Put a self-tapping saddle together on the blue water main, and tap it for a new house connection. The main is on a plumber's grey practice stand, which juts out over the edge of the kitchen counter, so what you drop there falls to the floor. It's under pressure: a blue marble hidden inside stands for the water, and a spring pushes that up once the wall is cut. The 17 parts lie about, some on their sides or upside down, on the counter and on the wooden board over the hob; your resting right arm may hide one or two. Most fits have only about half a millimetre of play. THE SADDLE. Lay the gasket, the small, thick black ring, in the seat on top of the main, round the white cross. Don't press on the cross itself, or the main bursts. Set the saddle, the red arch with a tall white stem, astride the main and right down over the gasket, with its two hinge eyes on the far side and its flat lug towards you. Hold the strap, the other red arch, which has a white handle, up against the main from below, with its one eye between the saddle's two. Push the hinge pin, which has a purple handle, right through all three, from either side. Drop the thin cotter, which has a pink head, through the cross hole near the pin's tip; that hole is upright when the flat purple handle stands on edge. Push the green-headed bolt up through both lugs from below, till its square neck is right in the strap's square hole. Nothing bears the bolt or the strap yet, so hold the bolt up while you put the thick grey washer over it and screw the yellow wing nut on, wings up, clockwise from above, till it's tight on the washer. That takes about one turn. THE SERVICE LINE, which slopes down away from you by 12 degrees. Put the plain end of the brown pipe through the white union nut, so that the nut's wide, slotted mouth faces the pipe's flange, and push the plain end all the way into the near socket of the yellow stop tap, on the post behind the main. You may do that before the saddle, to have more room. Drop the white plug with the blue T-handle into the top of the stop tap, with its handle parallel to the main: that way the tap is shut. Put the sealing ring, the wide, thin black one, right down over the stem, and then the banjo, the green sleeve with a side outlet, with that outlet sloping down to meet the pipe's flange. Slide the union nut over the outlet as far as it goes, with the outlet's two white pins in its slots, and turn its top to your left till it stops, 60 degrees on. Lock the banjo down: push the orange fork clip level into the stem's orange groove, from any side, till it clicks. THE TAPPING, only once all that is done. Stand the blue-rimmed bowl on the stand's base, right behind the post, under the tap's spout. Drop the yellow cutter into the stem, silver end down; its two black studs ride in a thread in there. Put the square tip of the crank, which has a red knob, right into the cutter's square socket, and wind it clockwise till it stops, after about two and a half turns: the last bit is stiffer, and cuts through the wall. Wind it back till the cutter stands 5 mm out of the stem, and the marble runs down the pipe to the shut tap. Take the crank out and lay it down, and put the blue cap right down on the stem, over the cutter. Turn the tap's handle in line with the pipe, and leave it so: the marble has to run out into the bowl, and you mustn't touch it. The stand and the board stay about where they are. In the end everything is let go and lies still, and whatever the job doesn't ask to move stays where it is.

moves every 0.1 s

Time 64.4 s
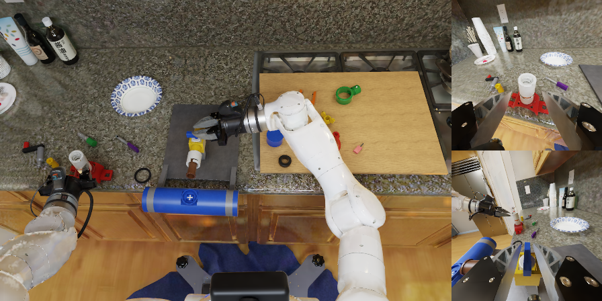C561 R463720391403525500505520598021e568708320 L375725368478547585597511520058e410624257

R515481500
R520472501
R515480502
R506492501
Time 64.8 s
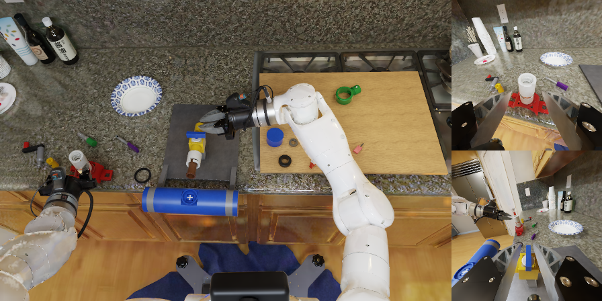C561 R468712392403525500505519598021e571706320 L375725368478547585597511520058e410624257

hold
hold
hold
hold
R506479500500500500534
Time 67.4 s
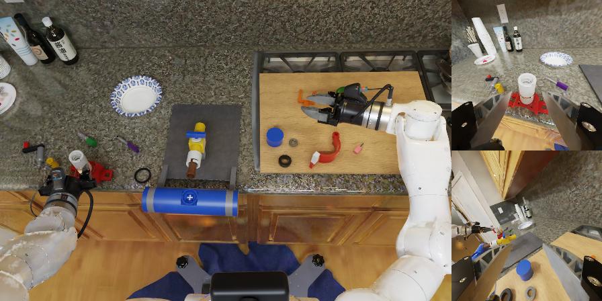C561 R551708403410517540544536583055e606706295 L375725368478547585597511520058e410624257

R616525478497519494500e538492445
R614516470498518491500e535483443
R608506463498517488500e531473443
R598494459499515485500e525463446
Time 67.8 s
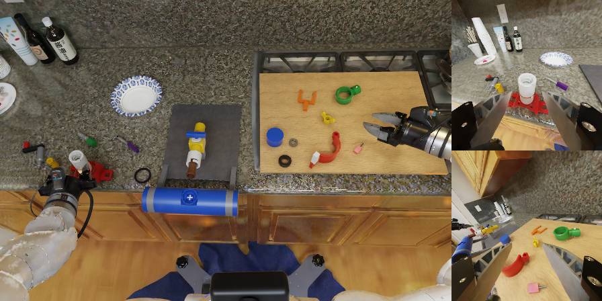C561 R595714391426530560567531568055e620698274 L375725368478547585597511520058e410624257

R586482458499513482500e519454451
R570471461498509479500e512445459
R551462467498505477500e505438469
R533457474498502476500e498434477
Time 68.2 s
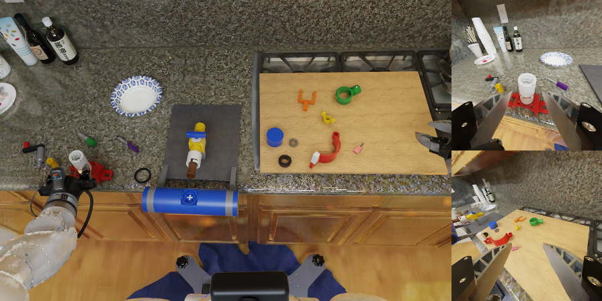C561 R621703376444550567580511559055e624677260 L375725368478547585597511520058e410624257

R511455485497497475500e490429489
R492456495496494475500e483430501
R473464504495490476500e477435512
R456473511494487477500e471440521
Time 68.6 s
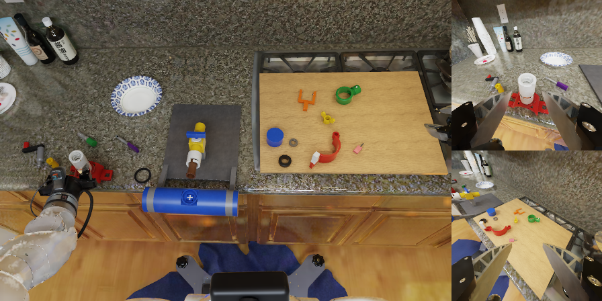C561 R616686375458569559573487567055e617651260 L375725368478547585597511520058e410624257

R442485516493484479500e466447529
R431497518492482480500e463454536
R424510517490481482500e460463540
R419520513489480485500e458471543
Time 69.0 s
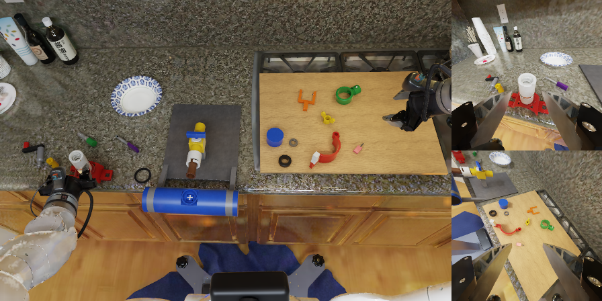C561 R589686382466585541550480584055e602634274 L375725368478547585597511520058e410624257

R418530508489479487500e458479542
R420536502489479489500e459487540
R424539496489481491500e461493537
R431540492490483493500e464497534
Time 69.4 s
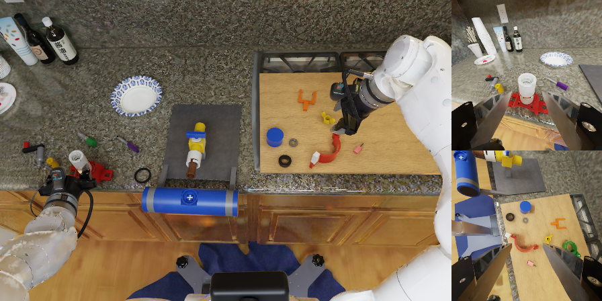C561 R558700382471594518523488597055e586628289 L375725368478547585597511520058e410624257

R439538488491484495500e468501529
R449534487491486496500e472503525
R460527487493489497500e477504520
R471520490495492498500e484503513
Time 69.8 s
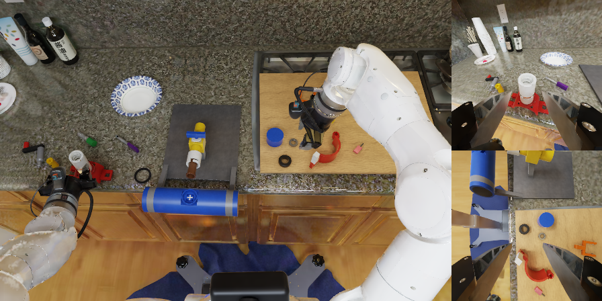C561 R539713376474596503505498600055e576629298 L375725368478547585597511520058e410624257

R483511494497496499500e491502507
R493504498e496501503
hold
hold
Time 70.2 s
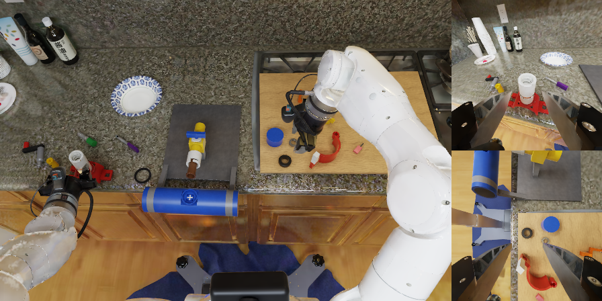C561 R536715375474597500503500600055e574630300 L375725368478547585597511520058e410624257

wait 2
R498513500
R498523500
R498526497
R500514499
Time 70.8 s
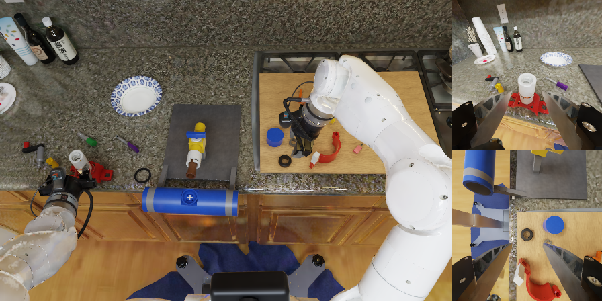C561 R535722375475597500503500600055e574631301 L375725368478547585597511520058e410624257

R500512499
R500513501
R500514499
R501511499
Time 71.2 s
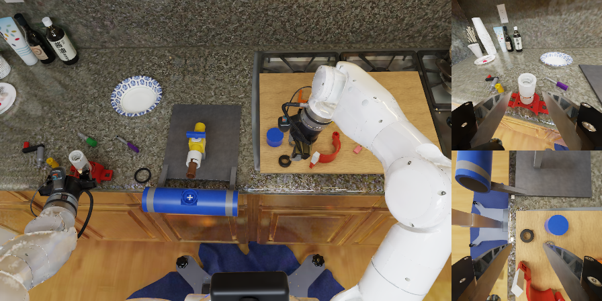C561 R535727375475597500503500600055e575632302 L375725368478547585597511520058e410624257

R501509499
R501508500
R501508500
R501508500
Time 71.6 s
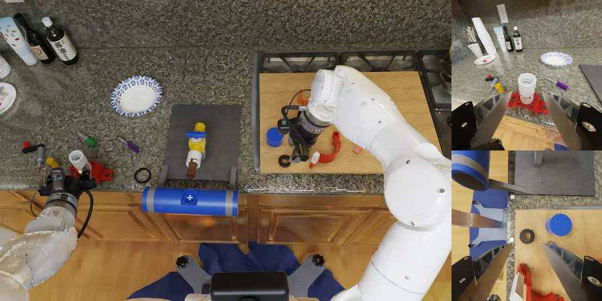C561 R535730375474597500503500600055e575633303 L375725368478547585597511520058e410624257

R501507500
R501504500
hold
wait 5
R499510500
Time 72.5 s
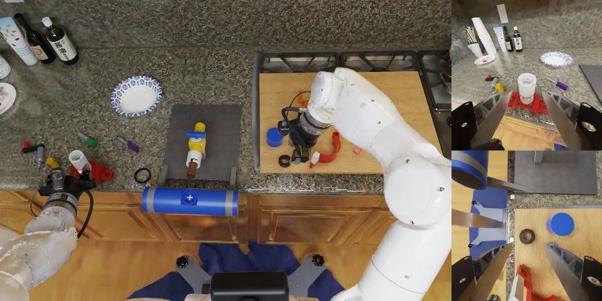C561 R535731376474597501503500600055e575634304 L375725368478547585597511520058e410624257

R497518500
R497517498
R497513499
R497512500
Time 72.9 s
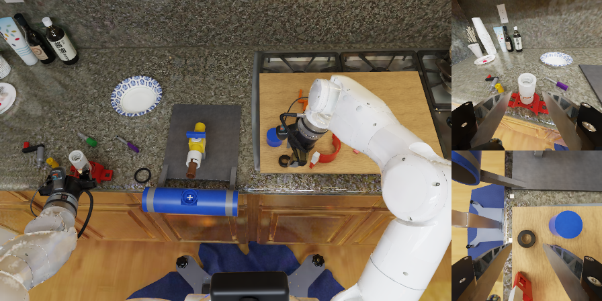C561 R534738376474597501503500600055e575636305 L375725368478547585597511520058e410624257

R497512499
R497509499
R497506499
R497505499
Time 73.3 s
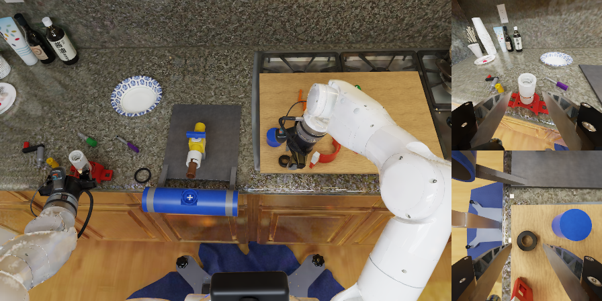C561 R534741376474597501503500600055e575637306 L375725368478547585597511520058e410624257

R497506500
R496507500501499500500
R496507500
R497504499
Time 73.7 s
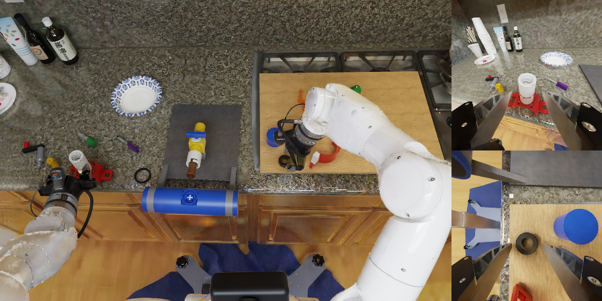C561 R533744376474597501503499600055e575637307 L375725368478547585597511520058e410624257

R498501499
hold
hold
hold
hold
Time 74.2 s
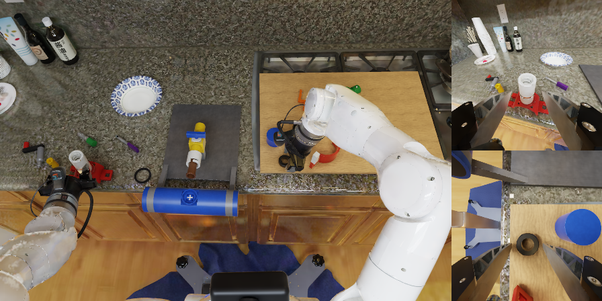C561 R533744375474597501503500600055e575638307 L375725368478547585597511520058e410624257

R499499501500500500460
R499499500500500500460
R500500500500500500460
R500500500500500500461
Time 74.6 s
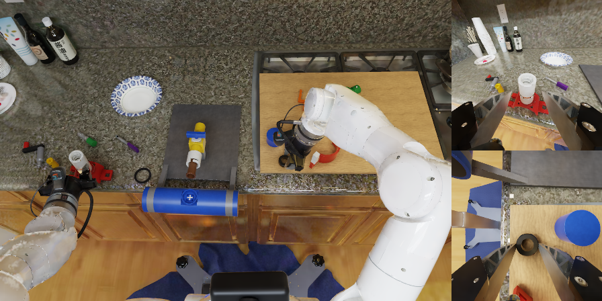C561 R533744375474597501502499600039e575637307 L375725368478547585597511520058e410624257

R500500500500500500461
R500500500500500500461
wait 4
R499485500
R499471500
R487465496501497500490
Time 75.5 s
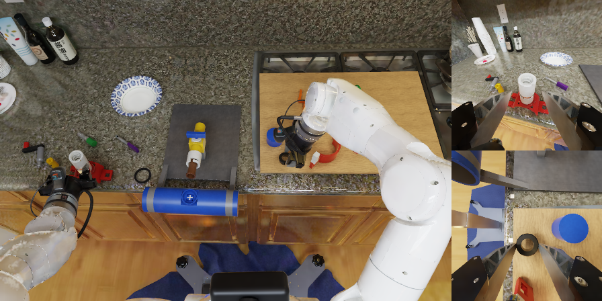C561 R532737375474597501502500600039e574635305 L375725368478547585597511520058e410624257

R475469490501495500490
R467477485500494500490
R468484486500494500490
R468487485499493500490
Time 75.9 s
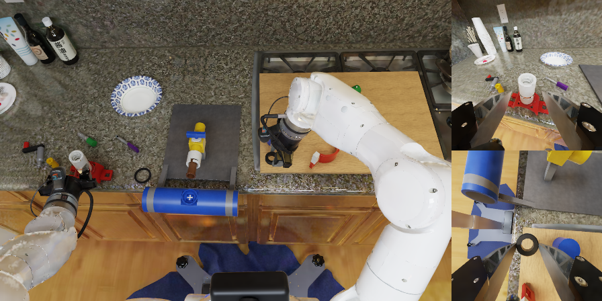C561 R520728370474597499494499600039e570630302 L375725368478547585597511520058e410624257

R479491489499495500490
R479491490500496500490
R474491487500495500490
R466489484500493500490
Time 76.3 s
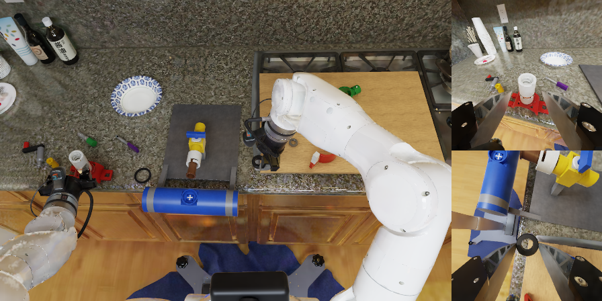C561 R510724365474597497486499599039e566628301 L375725368478547585597511520058e410624257

R478493489500496500490
R478495490500496500490
R473495487500495500490
R466493484500493500490
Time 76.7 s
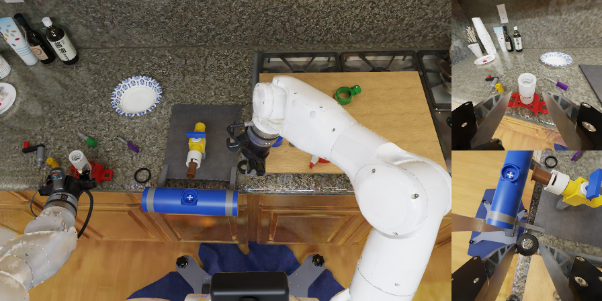C561 R500722360474597495479499598039e561627301 L375725368478547585597511520058e410624257

R478495490500495500490
R478498490500496500490
R472498488500495500490
R465498483500493500490
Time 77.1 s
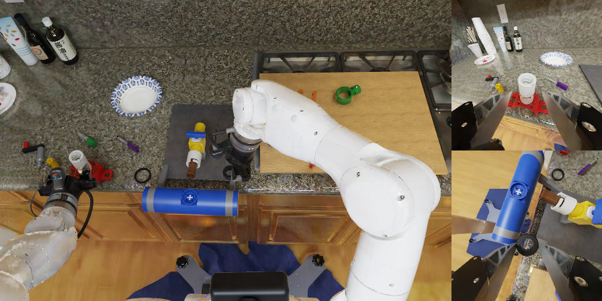C561 R489721355475597494472499596039e556626301 L375725368478547585597511520058e410624257

R477499489500496500490
R478501490499496500490
R472503489500495500490
R465504483500493500490
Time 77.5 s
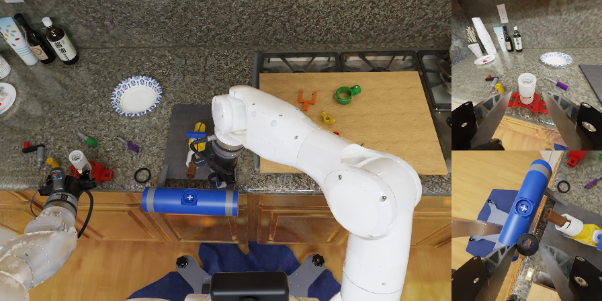C561 R479721350475597492465499594039e550627301 L375725368478547585597511520058e410624257

R477503489500496500490
R480503491500497500490
R479504491500496500490
R477505489499495500490
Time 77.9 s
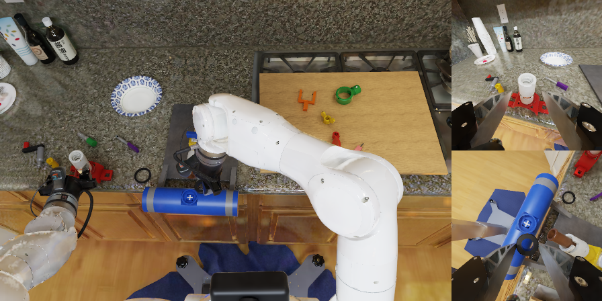C561 R470723346476597491460499592039e544628302 L375725368478547585597511520058e410624257

R481504492499496500490
R485503493
R489502494
R493503497500499500490
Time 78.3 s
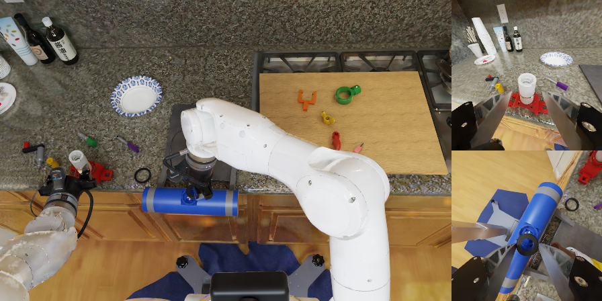C561 R465724343476597489457500590039e540629302 L375725368478547585597511520058e410624257

R494505498
R494506498
R494506497500499500490
R495506497
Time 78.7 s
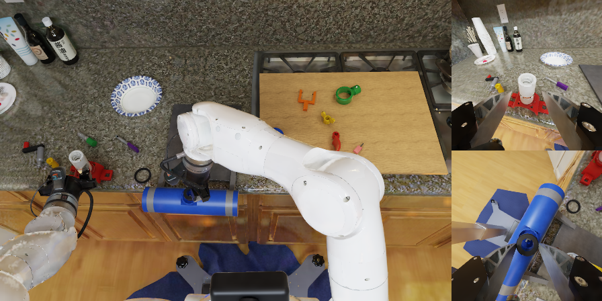C561 R463726343476597490456499590039e539630303 L375725368478547585597511520058e410624257

R495506497500498500490
R497504498
R498501499
hold
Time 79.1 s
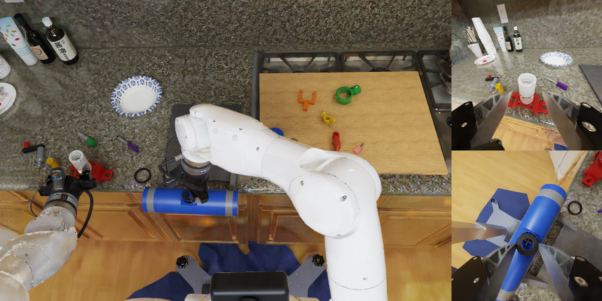C561 R462727342476597489455499589039e538631303 L375725368478547585597511520058e410624257

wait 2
R499502500
R499503500499501500490
R500504500
R500505501
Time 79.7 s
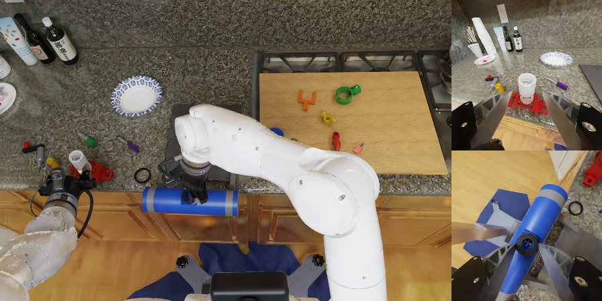C561 R461728342476596489455500589039e538631304 L375725368478547585597511520058e410624257

R501506501
R501506500
R501504500
R501502500
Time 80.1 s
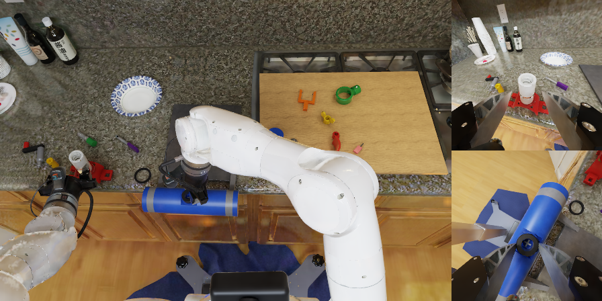C561 R461729342476596489456500590039e538632304 L375725368478547585597511520058e410624257

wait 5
R500501500500500500514
R500501500500500500508
R500501500500500500506
hold
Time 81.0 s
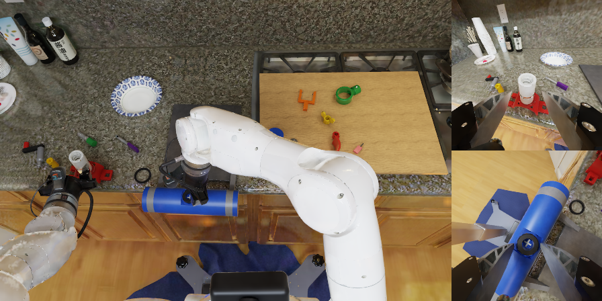C561 R461730342476597489456500590047e538632304 L375725368478547585597511520058e410624257

hold
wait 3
R501494500
R503489501
R506476504
